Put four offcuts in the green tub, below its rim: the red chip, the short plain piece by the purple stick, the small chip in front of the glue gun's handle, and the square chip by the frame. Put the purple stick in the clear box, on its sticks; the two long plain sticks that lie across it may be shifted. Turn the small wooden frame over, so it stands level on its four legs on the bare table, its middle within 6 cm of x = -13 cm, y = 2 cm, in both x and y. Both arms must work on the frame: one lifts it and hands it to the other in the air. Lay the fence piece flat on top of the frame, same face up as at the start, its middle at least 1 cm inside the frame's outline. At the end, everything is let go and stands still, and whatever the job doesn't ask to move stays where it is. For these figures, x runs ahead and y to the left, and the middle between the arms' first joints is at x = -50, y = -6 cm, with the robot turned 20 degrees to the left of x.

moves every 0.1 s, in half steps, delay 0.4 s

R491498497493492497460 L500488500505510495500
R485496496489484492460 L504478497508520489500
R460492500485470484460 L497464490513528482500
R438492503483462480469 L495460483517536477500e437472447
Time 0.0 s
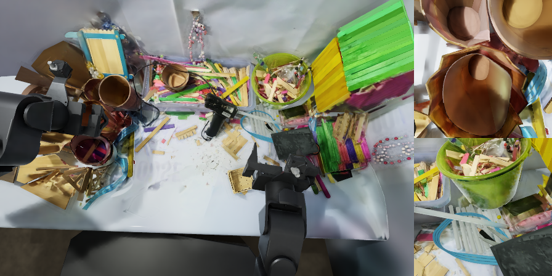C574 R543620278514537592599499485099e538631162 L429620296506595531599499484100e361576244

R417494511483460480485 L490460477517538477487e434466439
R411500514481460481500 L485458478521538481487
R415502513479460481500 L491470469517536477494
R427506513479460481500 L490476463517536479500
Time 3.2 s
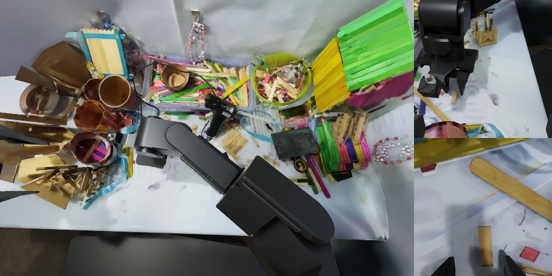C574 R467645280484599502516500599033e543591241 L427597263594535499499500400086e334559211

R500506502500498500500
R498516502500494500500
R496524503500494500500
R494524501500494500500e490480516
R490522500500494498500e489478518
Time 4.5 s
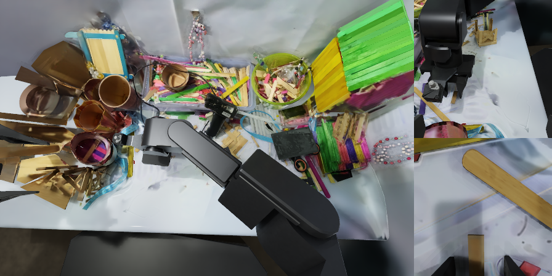C574 R468650281482598502508500600033e542587243 L427597263594535499499500400086e334559211

R493514491498500498494
R492514489498498498494
R492514489498498498494
R490514489497498496494
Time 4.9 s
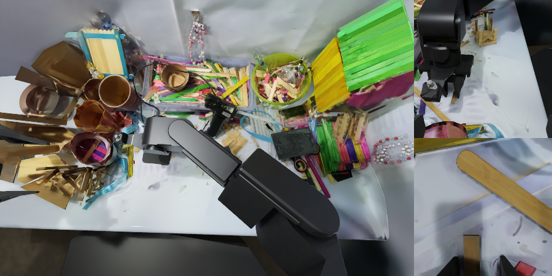C574 R468650282482598502509500600025e542587244 L427597263594535499499500400086e334559211

R490514487498498498494
R490514487498498498494
R492514487498498498494
R490514485498498500495
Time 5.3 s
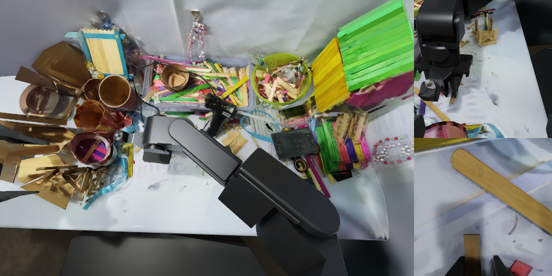C574 R468650283483598502510500600018e542587244 L427597263594535499499500400086e334559211

R490514485498498500495
R490514485498498500495
R490514485498498498495
R490514485496498499495
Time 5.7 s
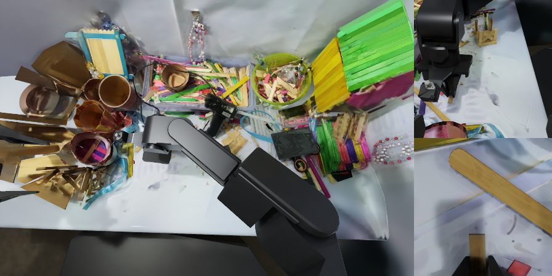C574 R468650283483598502510499600009e542587244 L427597263594535499499500400086e334559211

R490514485496498501507
R490514485
R492514485
R492512485
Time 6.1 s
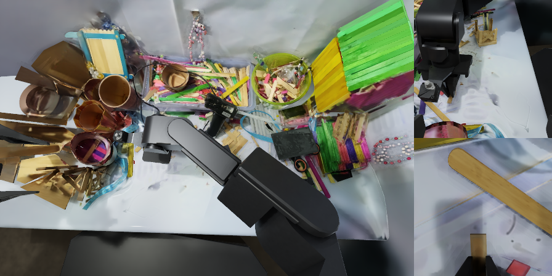C574 R468650283483599503510499600008e542587244 L427597263594535499499500400086e334559211

R492512485
R500500500500500500500
hold
hold
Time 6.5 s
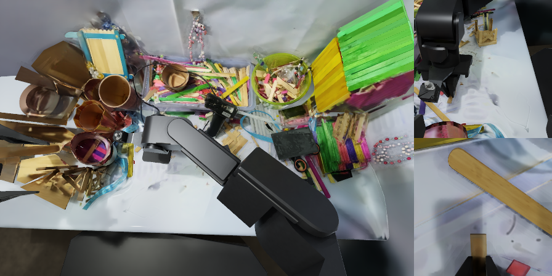C574 R468650283483599503509499600009e542587244 L427597263594535499499500400086e334559211

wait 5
R508474501
R521448505
R552420520508500499500
R585398540516500498500
R604396547518500497500e592410504
R604408543517500495500e585404501
R609416540517498489500
R600424531513498494500
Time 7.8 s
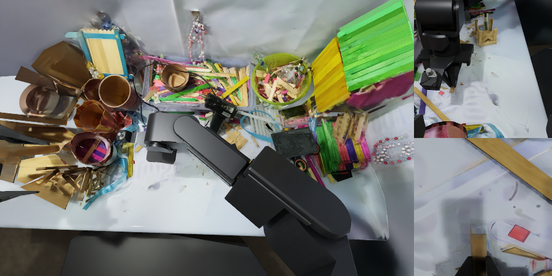C574 R475644283488599501509500600009e547583244 L427597263594535499499500400086e334559211

R602428533513500494500
R605422539513502494500e560418481
R607426551515502494500e550416482
R618440559517500489500
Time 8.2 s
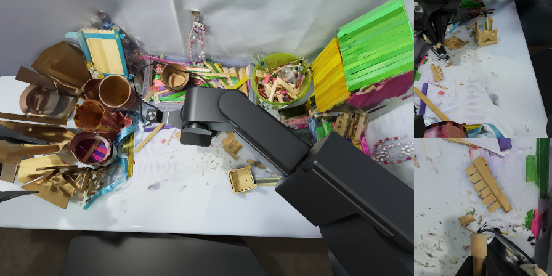C574 R500628292494599511509490599009e565566242 L427597263594535499499500400086e334559211

R618474569515504490500
R619494575513508490500
R608508583511508492500
R601514590511508494500
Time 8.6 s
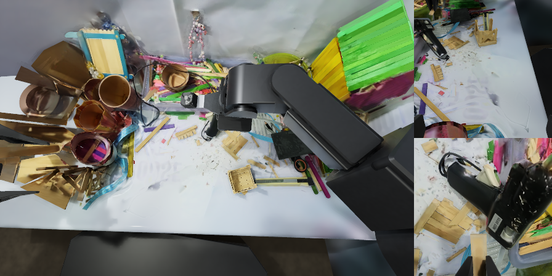C574 R520615300498598520506480598009e573555239 L427597263594535499499500400086e334559211

R568526575508508497500
R529532558506504497500
R501516532
R492498513
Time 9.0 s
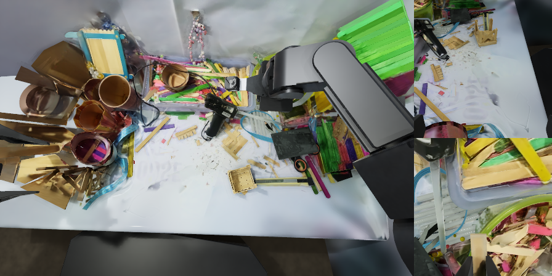C574 R545621315506596527506473596009e574551240 L427597263594535499499500400086e334559211

R489490508
R487488508
R487488508
R485488508
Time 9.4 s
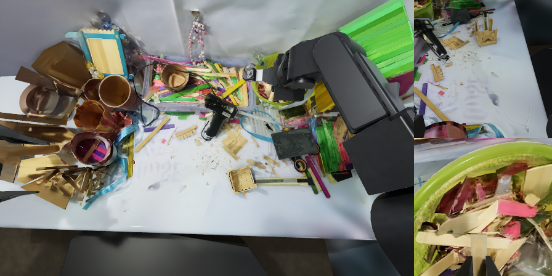C574 R550626321509596528508471595009e569552243 L427597263594535499499500400086e334559211

R487488508
R487490506
R491492505
R492498501
R494498501
R496498501
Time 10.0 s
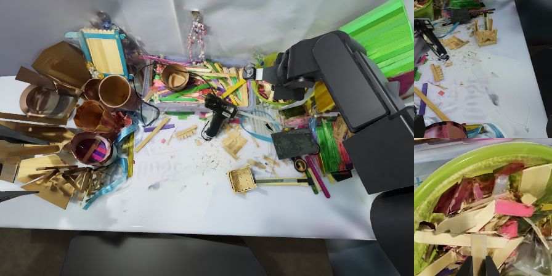C574 R550625322509595529508471595009e569551243 L427597263594535499499500400086e334559211

hold
hold
R498498500500500502514
R498498500500500502513
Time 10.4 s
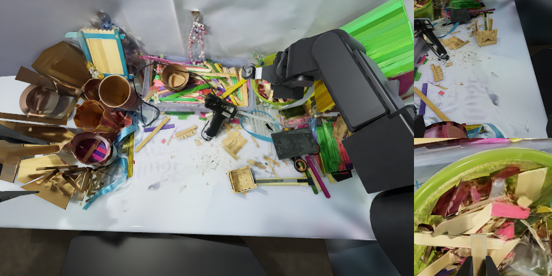C574 R549625322509595529507471595009e568551243 L427597263594535499499500400086e334559211

R500500500500500500508
hold
hold
hold
R495472497
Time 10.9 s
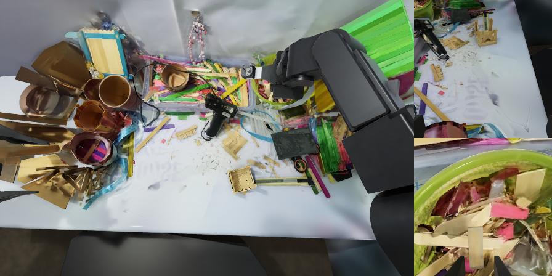C574 R549625322508595529508471595020e568551243 L427597263594535499499500400086e334559211

R491442493
R456424476501506508500
R432428454500514516500
R418470429496512517516
R410510415493512517516
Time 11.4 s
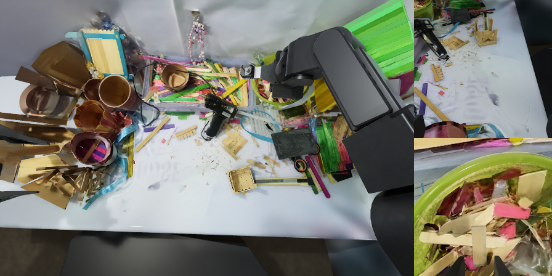C574 R546620321508596527507472596020e570550243 L427597263594535499499500400086e334559211

R397532406491510518509
R393526409491510518500
R395524419493512519500
R390534428495512519500
